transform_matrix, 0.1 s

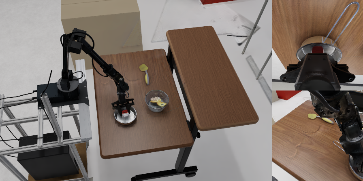R 238 -155 36, 3 -52 -86, 100 9 -2, 26. Camera 166 -815 1091, 11 59 -80, 98 -19 0
matrix: -0.090 0.996 0.027 0.238 0.851 0.091 -0.517 -0.155 -0.518 -0.024 -0.855 0.036; gripper: 0.026

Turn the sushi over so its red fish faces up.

matrix: -0.066 0.997 0.033 0.241 0.901 0.074 -0.427 -0.159 -0.428 0.001 -0.904 0.043; gripper: 0.000
